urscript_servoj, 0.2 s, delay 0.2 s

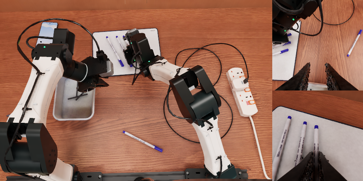R joints 30 137 89 11 2 2, 544 38 26, 72 34 -60, 43 -90 0, 8. L joints -4 98 80 -67 40 81, 320 121 180, 3 -64 -76, -100 -7 1, 24. Camera 7 24 905, 35 -1 -93, -3 -100 0
servoj([0.5186, 2.3979, 1.5460, 0.1927, 0.0425, 0.0310]) # right
rq_move(233) # right
servoj([-0.0648, 1.7060, 1.4021, -1.1728, 0.6896, 1.4084]) # left
rq_move(191) # left

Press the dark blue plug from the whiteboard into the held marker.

servoj([0.5145, 2.4217, 1.5478, 0.2198, 0.0549, 0.0471]) # right
rq_move(250) # right
rq_move(189) # left
